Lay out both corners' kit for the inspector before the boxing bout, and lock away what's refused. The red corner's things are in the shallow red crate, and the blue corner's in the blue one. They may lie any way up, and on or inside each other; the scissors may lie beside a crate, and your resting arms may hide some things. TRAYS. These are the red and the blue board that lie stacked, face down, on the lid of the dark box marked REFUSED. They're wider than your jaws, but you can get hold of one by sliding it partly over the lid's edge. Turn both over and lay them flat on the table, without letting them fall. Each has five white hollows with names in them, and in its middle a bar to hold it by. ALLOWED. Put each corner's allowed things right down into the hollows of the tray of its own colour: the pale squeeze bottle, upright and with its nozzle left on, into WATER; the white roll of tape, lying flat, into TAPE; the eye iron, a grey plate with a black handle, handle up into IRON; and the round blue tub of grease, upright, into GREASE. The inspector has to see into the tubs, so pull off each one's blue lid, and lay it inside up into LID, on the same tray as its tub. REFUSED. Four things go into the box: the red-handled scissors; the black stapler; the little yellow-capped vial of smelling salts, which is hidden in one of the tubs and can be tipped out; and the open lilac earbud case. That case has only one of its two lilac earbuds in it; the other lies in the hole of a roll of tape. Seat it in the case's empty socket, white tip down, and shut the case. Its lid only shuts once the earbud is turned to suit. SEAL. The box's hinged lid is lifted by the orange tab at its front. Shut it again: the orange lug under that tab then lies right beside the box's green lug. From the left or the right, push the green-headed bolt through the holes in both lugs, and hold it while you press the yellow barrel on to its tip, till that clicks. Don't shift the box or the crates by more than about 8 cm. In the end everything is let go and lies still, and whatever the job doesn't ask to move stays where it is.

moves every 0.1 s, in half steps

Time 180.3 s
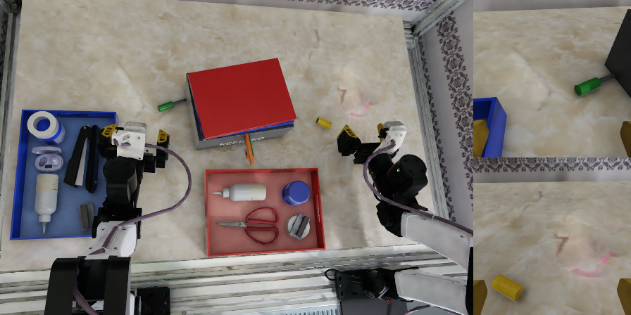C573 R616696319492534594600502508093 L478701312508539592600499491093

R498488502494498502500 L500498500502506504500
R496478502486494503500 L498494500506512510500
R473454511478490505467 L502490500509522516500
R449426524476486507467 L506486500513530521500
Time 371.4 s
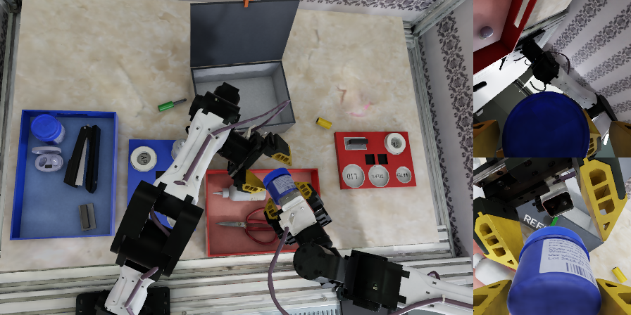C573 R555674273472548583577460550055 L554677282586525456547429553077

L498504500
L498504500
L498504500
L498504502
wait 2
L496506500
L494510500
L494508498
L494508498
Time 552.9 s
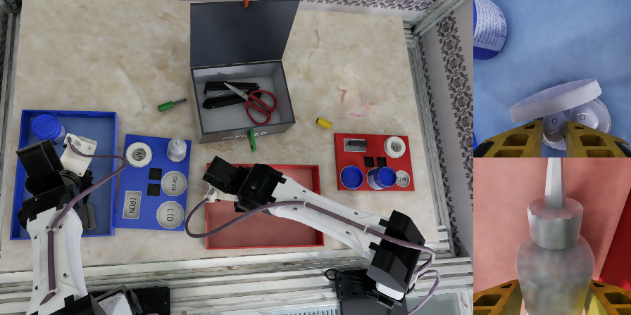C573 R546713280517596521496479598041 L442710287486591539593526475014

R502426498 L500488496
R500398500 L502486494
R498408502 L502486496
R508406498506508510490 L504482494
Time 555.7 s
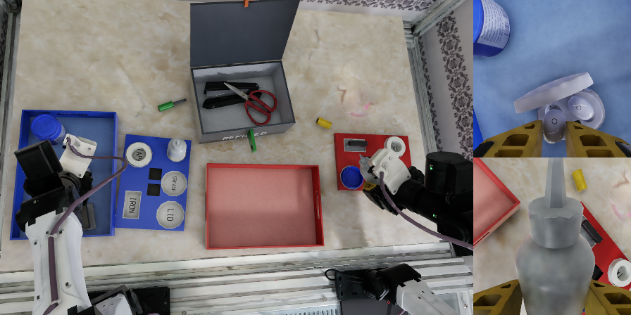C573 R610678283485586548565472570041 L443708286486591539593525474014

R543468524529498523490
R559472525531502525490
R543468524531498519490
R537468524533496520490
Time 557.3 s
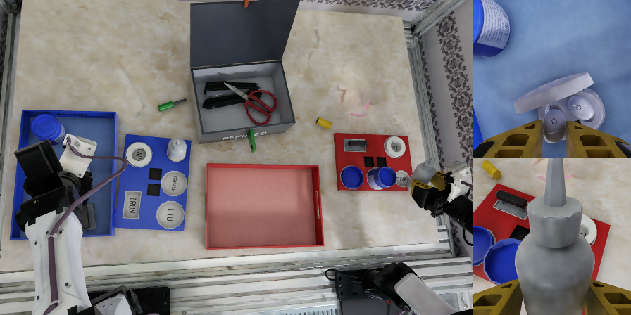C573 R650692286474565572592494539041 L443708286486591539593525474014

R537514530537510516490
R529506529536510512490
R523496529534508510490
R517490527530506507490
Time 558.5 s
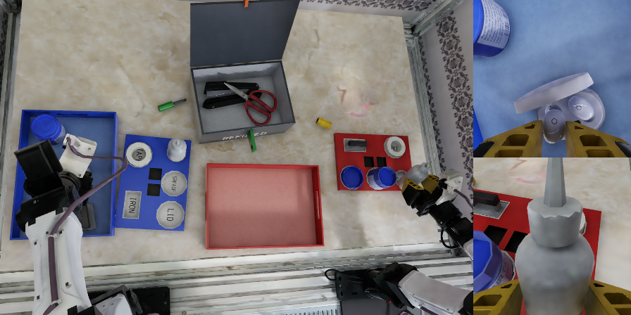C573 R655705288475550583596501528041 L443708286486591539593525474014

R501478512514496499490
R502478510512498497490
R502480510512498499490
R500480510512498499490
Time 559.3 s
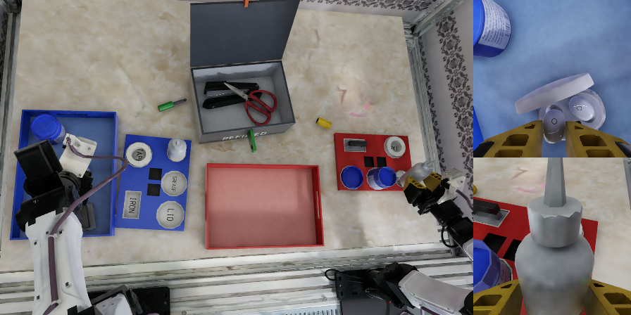C573 R656703289475546585596500529041 L443708286486591539593526474014

R500494500
R500496500
hold
hold
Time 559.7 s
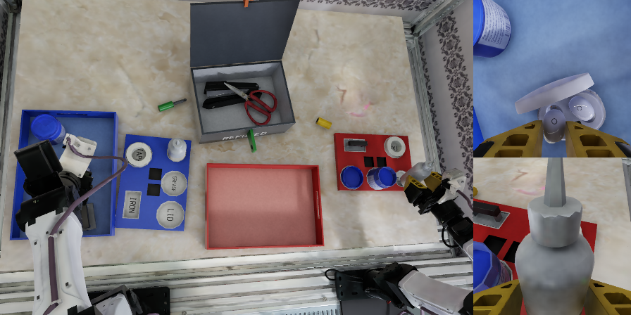C573 R656703290475546585596499529041 L443708286486591539593526474014

hold
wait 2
R496502502498498498490 L498500500506500492490
R492504506 L496498500515500483490
R494510506 L498498500523500473490
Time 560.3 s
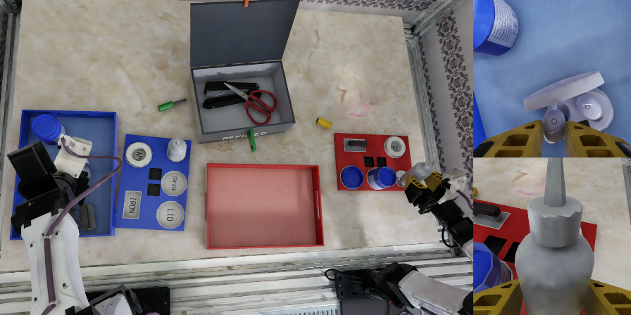C573 R655703290475545585596499529041 L440707286487590542594524477014

R496514504 L506500500528504467490
R500518504 L518504501528508463490
R502520504 L526506499528510461490
R502520504 L530506499530512459490
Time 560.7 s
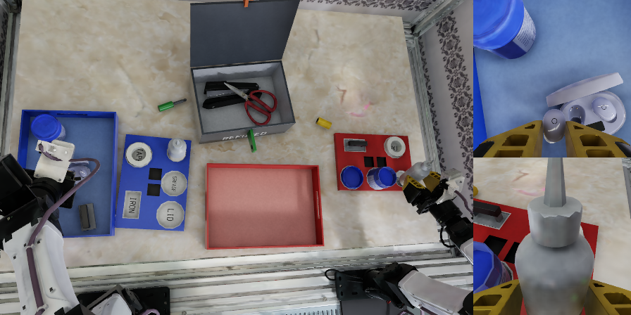C573 R655703290475545586596497529041 L437706286498584554597514482014

R500520502 L532512499530512459490
R498518506494500500490 L532514497530512457490
R496518510494500500490 L534518500530512457490
R495516514494500502490 L534516498522512465490
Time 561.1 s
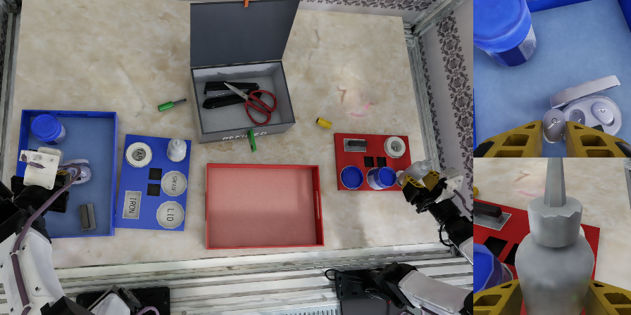C573 R654703291474544586595496530041 L437706286510576565598502482014

R499518514494502502490 L536514498513512475490
R502518510492504502490 L536510498509510482490
R504518506492504500490 L532514495505508486490
R506518504492504500490 L530516491501506486490
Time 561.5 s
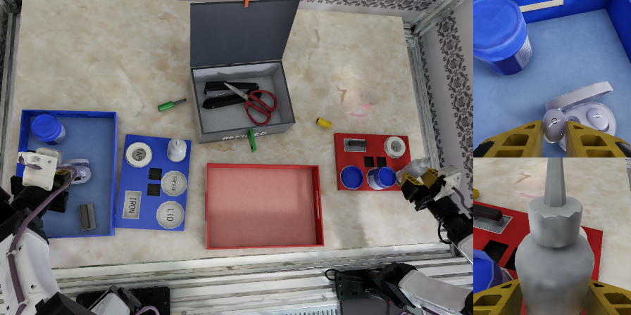C573 R654703292474545586595497530041 L438705287514572568598500479014

R506518502494502500490 L531518489501506486490
R506516502494502500490 L526516491499504488490
R504516502 L516512493498504492490
R504512504 L508506496
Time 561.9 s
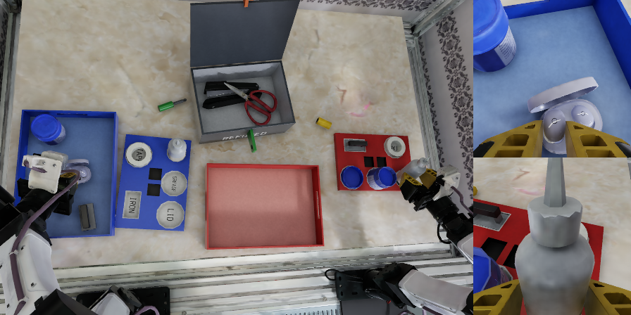C573 R654705292474546585595499530041 L441707286519571568597495477014

R504508504 L504502498
R504504502
R504500502
R502498502
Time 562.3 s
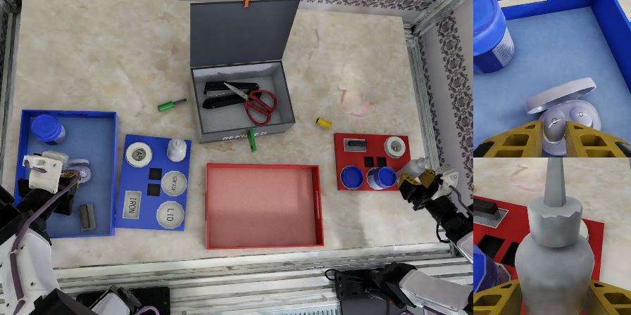C573 R654706292475547584596498529041 L441707286520571568597495477014

R502496502
R502496502
R502496502
R502496502
R502496502
R502496502
R502496502
R504500502502500500490 L500504498
R504504500504500500490 L500506498
R504506500 L502510496
R502506498506500500490 L502512496498502500490
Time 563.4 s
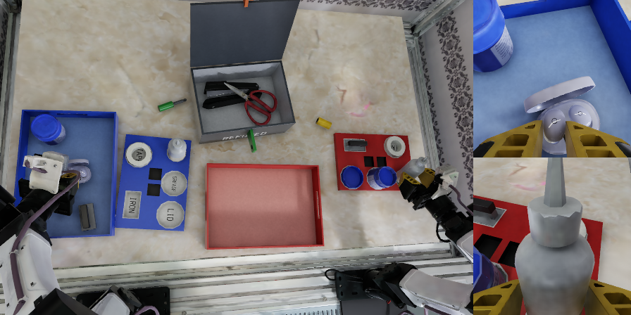C573 R655706292475547585596498529041 L441707286520571568597495477014

R500506496516500503490 L500512498
R498506492524500507490 L498510500
R497508486530500509490 L498506502
R495506484530500511490 L498502502
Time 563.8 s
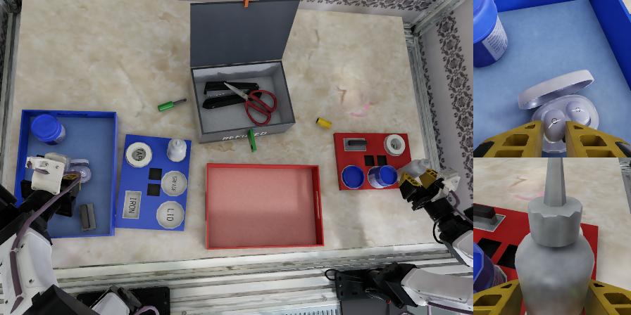C573 R656707293473536589595497530041 L442709286521571567597494476014

R495508484528500509490 L498500504
R495508484528500509490 L498500504
R495506484520502507490 L498500504
R493502484510504504490 L496500504
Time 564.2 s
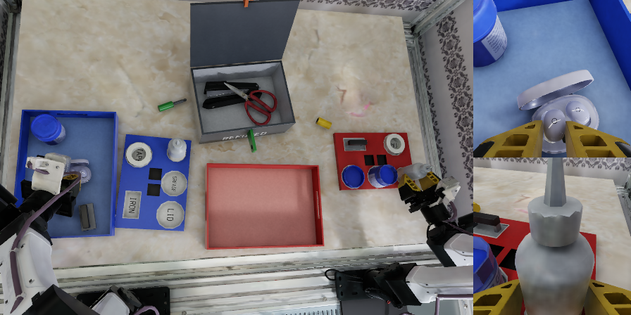C573 R656707292471521593595497531041 L442709286521572567597494476014

R493502486502504504490 L496500504
R495504488 L496500504
R495504488 L496498504
R495506488 L496498504
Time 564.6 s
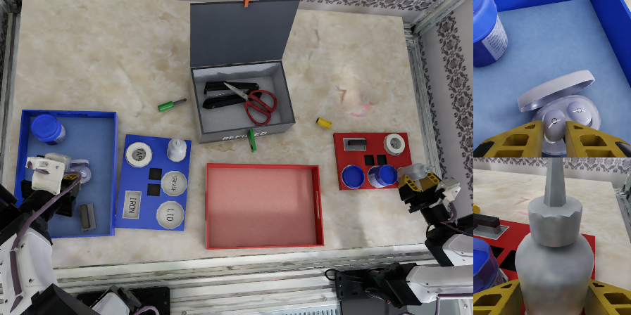C573 R656707292471520594595496530041 L442709286521571567597494476014

R493506488 L496498502
R492506490
R494506492
R496504496
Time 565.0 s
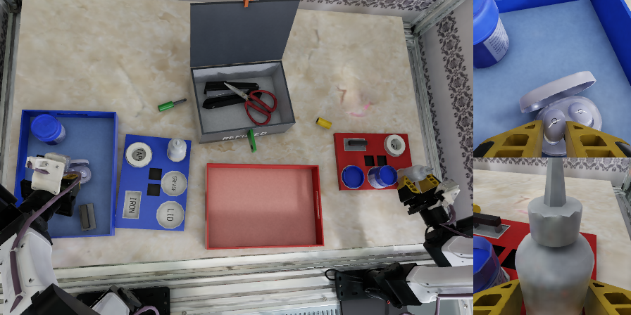C573 R656707291472520594596497529041 L441709286521571567597495476014

R496504498
R496502498
R496502498
R496502498
R496502498
R496502498
R496502500
R496502500
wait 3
R498502500500500502520 L500502500
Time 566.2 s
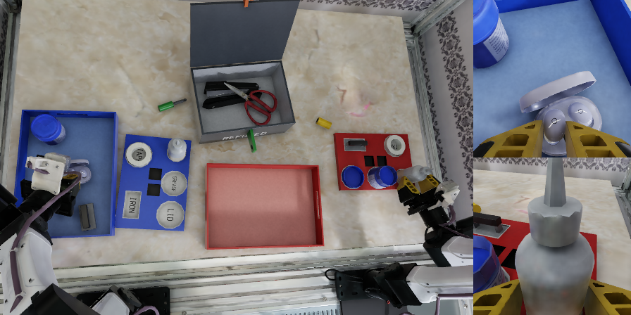C573 R655707290472520594596497529041 L441709286521571567597495476014

R498502500500500502520 L500504500
R500492492500500502518 L500506500
R509478486 L500506500
R515468481502500494500 L500506500
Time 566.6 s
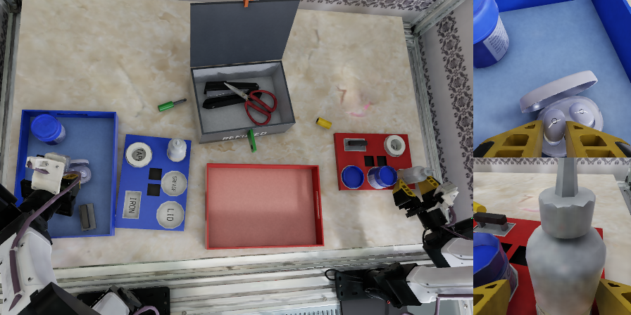C573 R655707288472521594596503528059 L441710286521571567597494476014

R515462479504500490500 L500506500
R513466483502498492500 L500508498
R511474488502498492500 L502508498
R512474491502498492500 L502506498
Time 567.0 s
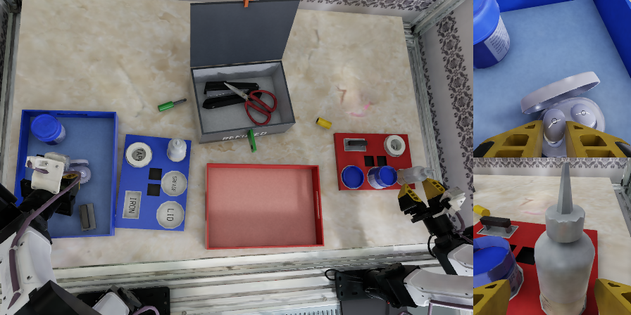C573 R655704285472521594596503528059 L441710286521571567597495476014

R512478495504498492500 L502506498
R516474497504498490500 L502506496
R518472497505498488500 L504506496
R520466495507498486500 L504506496
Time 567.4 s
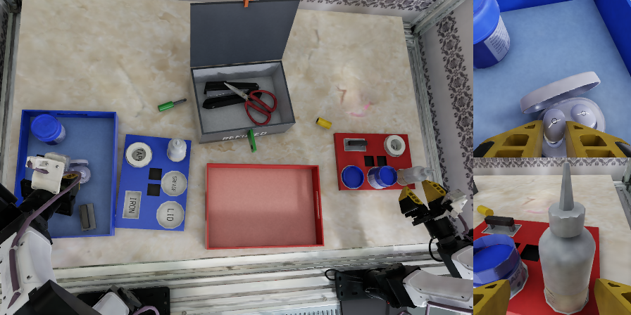C573 R655703283472522593596505528059 L441710286521571567597495476014

R518470497507498486500 L504504496
R512476501507498488500
R510480504507498488500
R514478505507498488500
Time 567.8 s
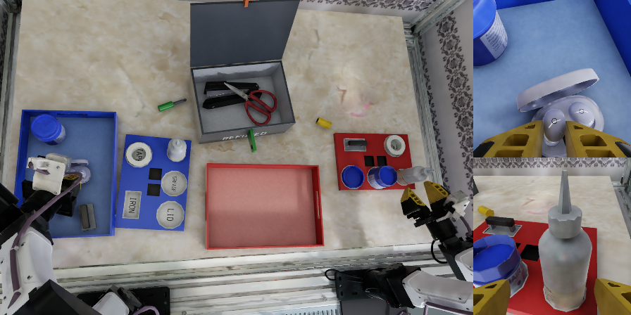C573 R656703283472522593596505528059 L441711286521571567597495476014

R514478505507498488500
R514478505507498488500
R514480505507498488500
R510484504504500490500
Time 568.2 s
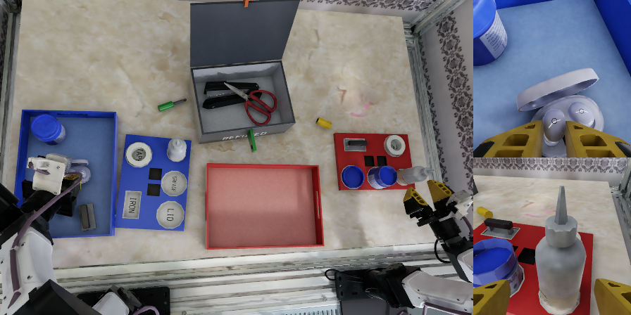C573 R657701283472521594596500529059 L441711286521571567597495476014

R506492502
R502498500
R502500500
hold
L498500500
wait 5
L498500500500502500514
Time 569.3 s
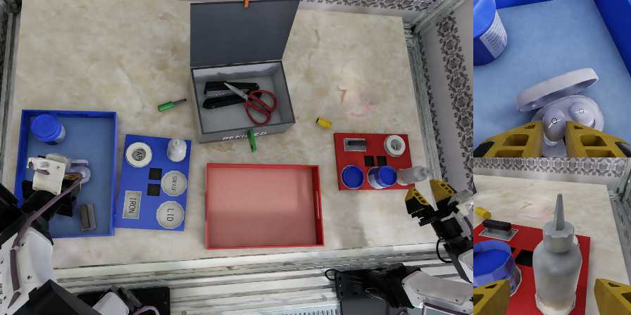C573 R657700283472521594596498529059 L442711286521571567597495476014

L498500500500502500507
L498500500500502500505
hold
hold
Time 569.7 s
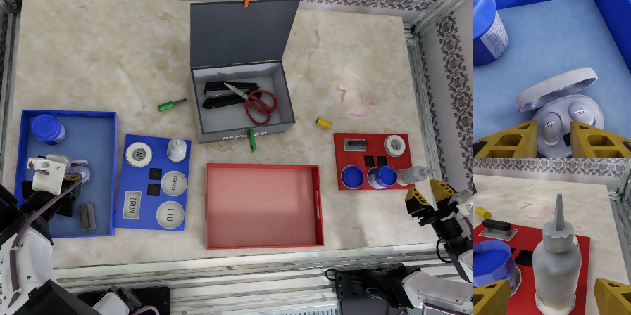C573 R657700283472521594596498529059 L441711286521571567597496475021

hold
hold
hold
hold
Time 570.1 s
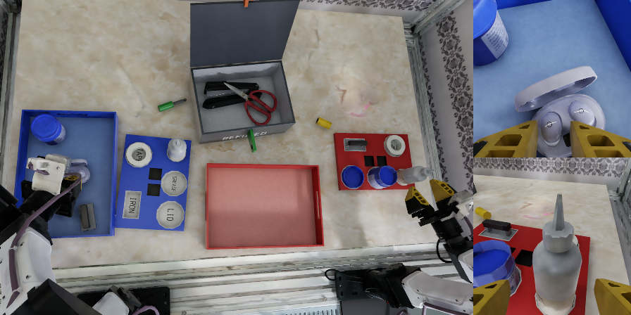C573 R657700283472521594596498529059 L441711286521571567597495475021

hold
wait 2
L500488492
L497476484
L495466480
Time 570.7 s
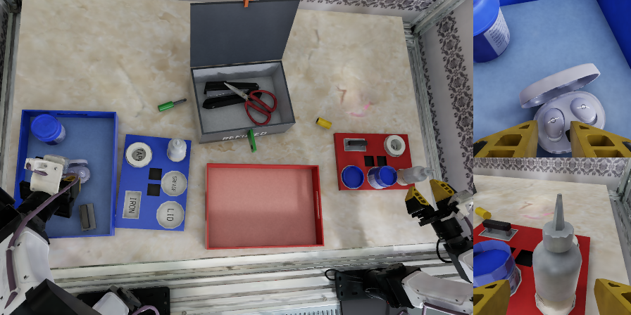C573 R657700283472521594596498529059 L440711285521572566597494476021

L497458478
L501460488
L504468496506502502500
L506478500506502500500
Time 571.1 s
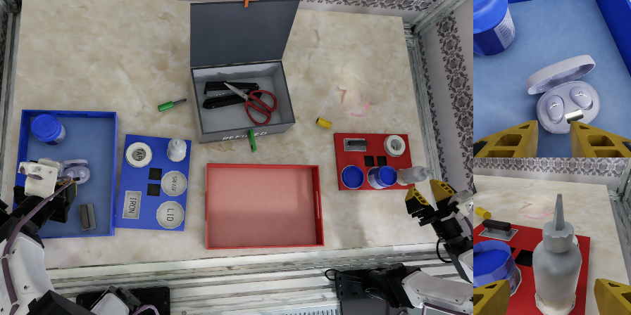C573 R657700283472521594596498529059 L439708282521572566597493476021

L504480502506502502500
L504478502506502502500
L502478504508502502500
L502482504506502502500
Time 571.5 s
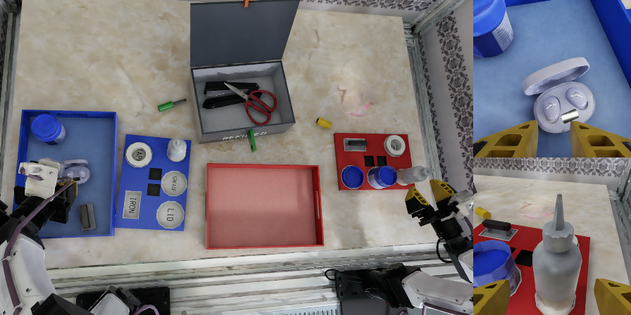C573 R657700283472521594596498529059 L440707282521572566597494476021

L500488504
L500494502
hold
hold
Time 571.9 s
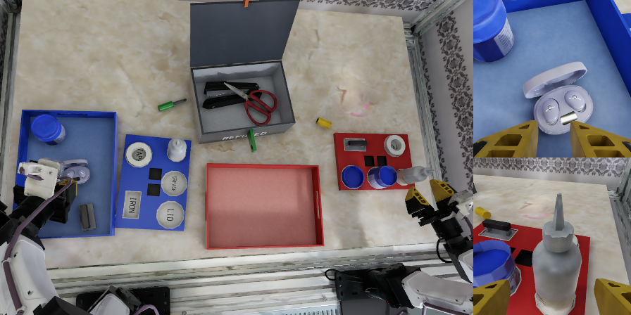C573 R657700283472521594596498529059 L440706282522571567597494475021

hold
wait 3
L498492496498498502540
L496484490496498502540
L500486498482494503538
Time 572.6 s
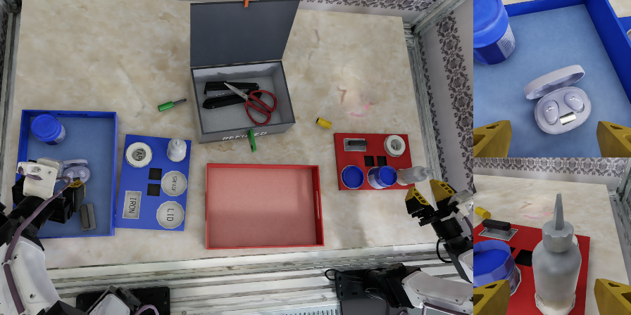C573 R657700283472521594596498529059 L440703282521571567597495475063

L502496504468490503517
L504510506454484504509
L506520502444478503500
L502530494438470503500
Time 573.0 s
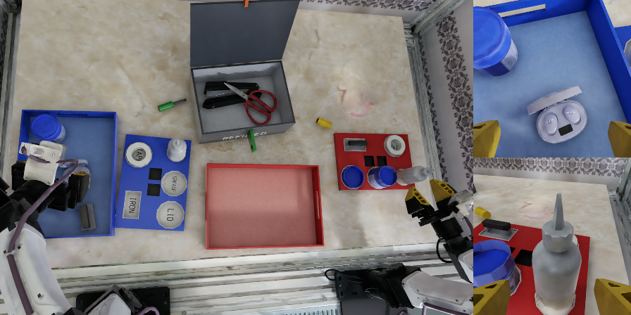C573 R657700283472521594596498529059 L442699287517580558597495477076

L498538490434468501500
L497542486432466503500
L495540484430466505500
L497536482430466507500
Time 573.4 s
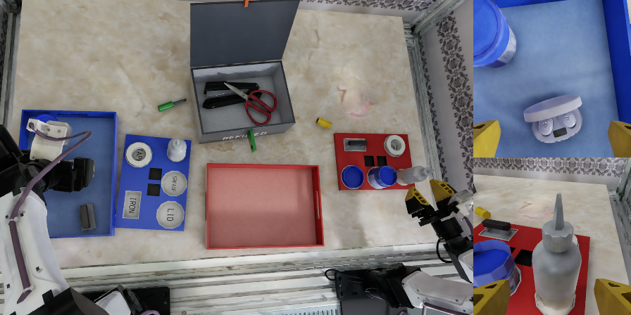C573 R657700283472521594596498529059 L443699291512592538599492489076

L497534480430468507500
L497534476430468509500
L497534472430468509500
L499532470429470511500
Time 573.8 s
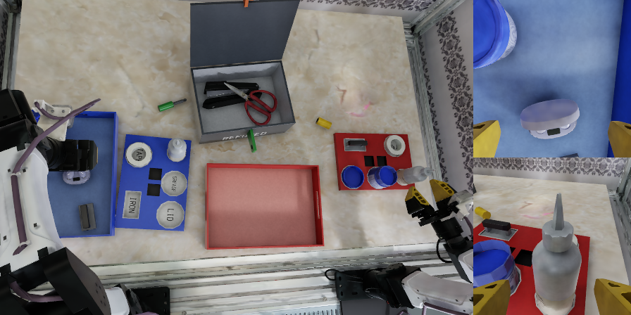C573 R657700283472521594596498529059 L443700294508599515600491502076

L499528468429472511500
L500526466437476511500
L498524460446480510500
L498524454458486508500
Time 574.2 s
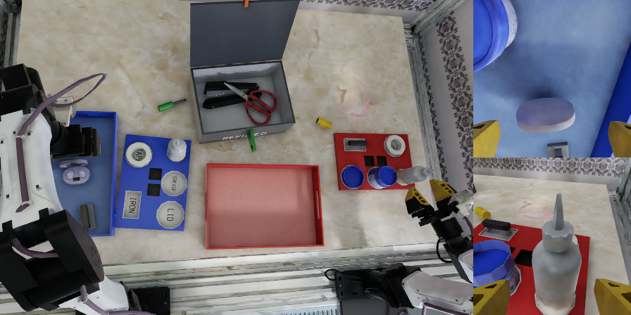C573 R657700283472521594596498529059 L444700296507600496599494512076

L496524458466492508500
L496532462474496509500
L493542470476496509500
L495550474478498507500
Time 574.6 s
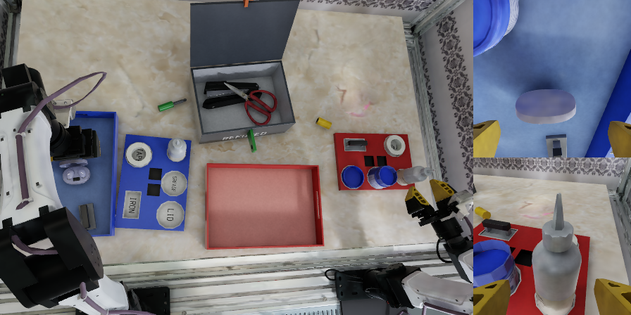C573 R657700283472521594596498529059 L444700294507599492599495515076

L495556474478498507500
L495560474480498507500
L495558476482498507500
L493558480482498509500
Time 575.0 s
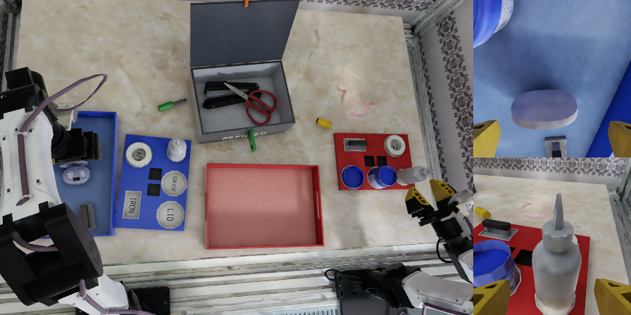C573 R657700283472521594596498529059 L444703293507599490599494515076

L491558482484500509500
L491558482484500509500
L493554480484500509500
L493548482484500509500
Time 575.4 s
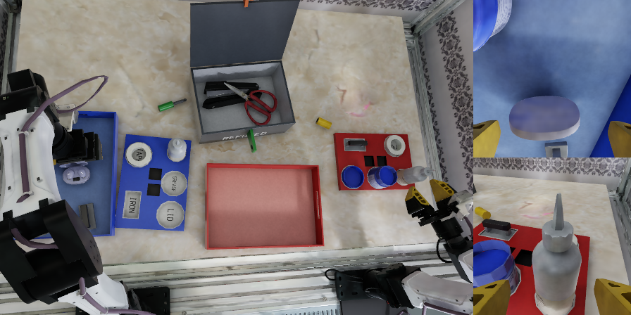C573 R657700283472521594596498529059 L444705293507599490599494515076

L493544482484500509500
L493544480484500509500
L493544480484500509500
L493544478482500509500
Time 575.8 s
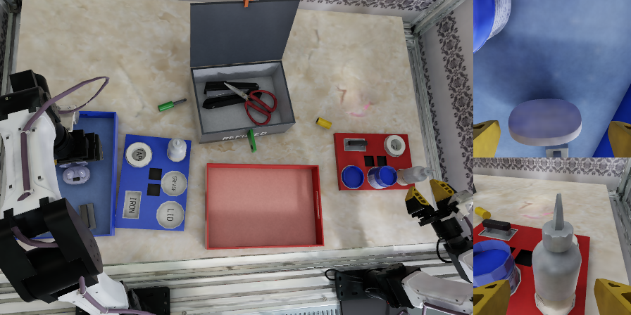C573 R657700283472521594596498529059 L444707293506599489599495515076

L493536482484498507500
L493520488492498506500
L492504494
L496498498
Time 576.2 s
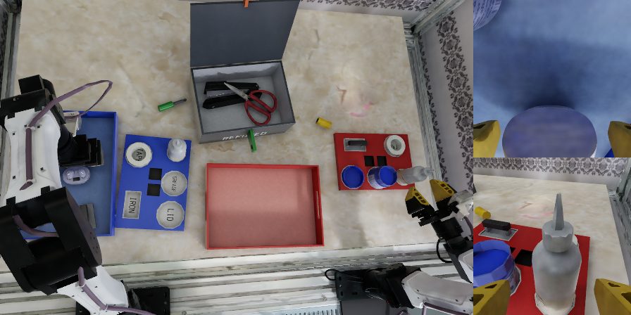C573 R657700283472521594596498529059 L444711291504598483599499516076

L498496500
L500496500
L500494500
L500496500
L500496500
L500496500
L500496500
L500496500
L502496500
L502496500
L502496500
L502496500
L502496500
L502496500
L502496500
L502496500
L500496502
hold
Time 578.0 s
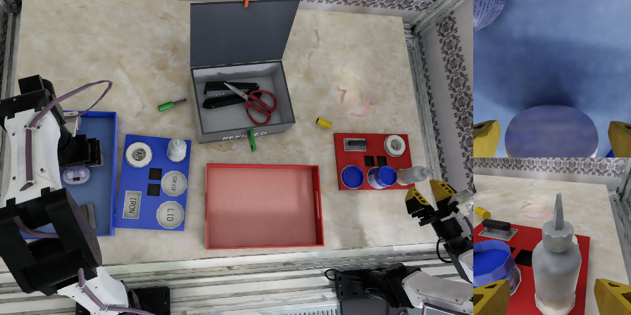C573 R657700283472521594596498529059 L443711291503599483599499516076

L500498500500500500471
L500498500500500500471
L500498500500500500484
L500498500500500500489
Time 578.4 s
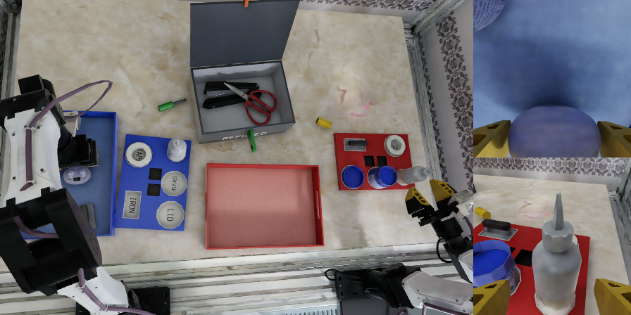C573 R657700283472521594596498529059 L443711291503599483599499516058

L500498500500500500489
L500498500500500500489
L498498498508500502490
L496498498516500503490
L496498498532500505490
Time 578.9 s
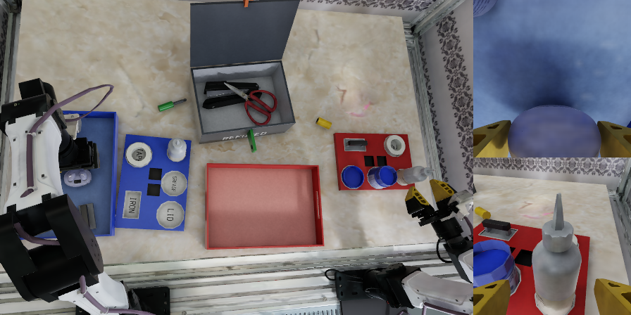C573 R657700283472521594596498529059 L444710289502599486599500516058

L494498506544500508490
L493502514554500508490
L491502528560502509490
L490504536564504509490
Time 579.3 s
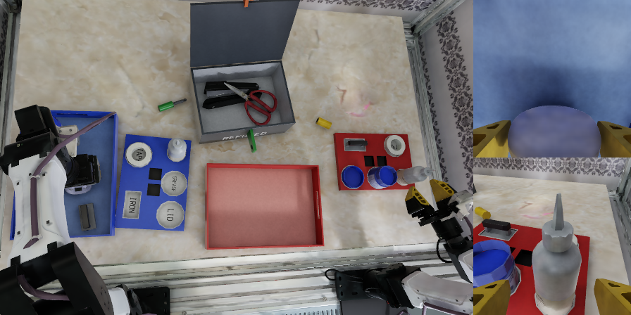C573 R657700283472521594596498529059 L445710284499600503599501517058

L488504540564504511490
L490502542564504511490
L488498544566504511490
L488496545568506511490
